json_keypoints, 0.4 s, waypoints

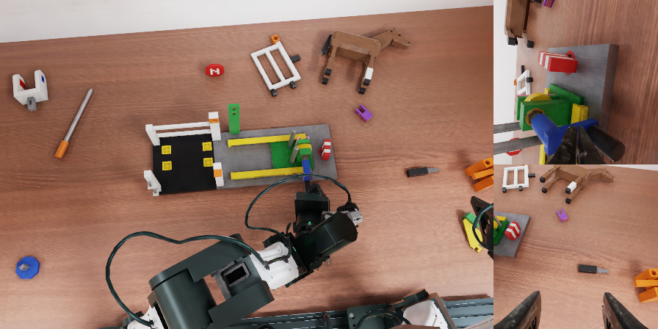R 183 -358 265, 82 12 -56, 16 -99 2, 39. L 279 -119 60, 82 -29 -49, -53 -10 -84, 0. Camera 49 61 910, 33 -4 -94, -8 -100 1
{"right": {"points": [84.5, -372.0, 332.8, 178.0, -328.5, 264.7, 187.3, -387.0, 265.8]}, "left": {"points": [180.2, -84.4, 118.3, 273.7, -119.8, 51.3, 284.4, -117.9, 68.1]}}

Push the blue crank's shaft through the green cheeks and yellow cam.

{"right": {"points": [67.2, -357.4, 327.5, 165.3, -324.4, 259.7, 166.8, -384.4, 259.2]}, "left": {"points": [180.1, -84.4, 118.6, 273.7, -119.0, 51.1, 284.3, -117.1, 68.0]}}
